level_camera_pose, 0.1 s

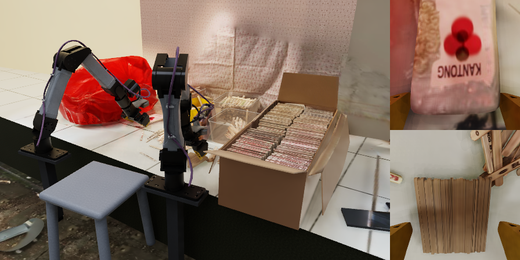R -15 578 1156, 21 97 11, 78 -10 -61, 93. L -277 601 1556, 35 83 43, 78 0 -63, 93. Camera 614, 0 38 92, 100 0 0
R496644539521597511578490439093 L431650639535583543578500437093

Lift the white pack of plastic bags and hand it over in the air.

R496646540521597513578491438093
